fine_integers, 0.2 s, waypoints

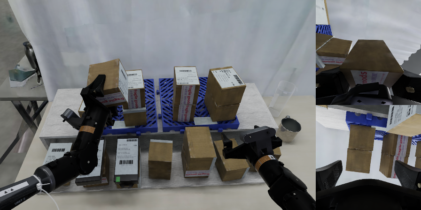R 293 -262 274, 94 12 -32, -16 98 -12, 99. L 368 137 399, 95 -20 23, -18 23 96, 77. Camera -131 0 828, 71 -1 -71, -2 -100 0
29266,-26162,27392,-2327,18789,8,9901,36815,13671,39884,10072,9821,9871,7712

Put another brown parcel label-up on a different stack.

28955,-26853,24176,-2361,19300,63,9980,37815,11625,42742,8608,10248,8850,5952
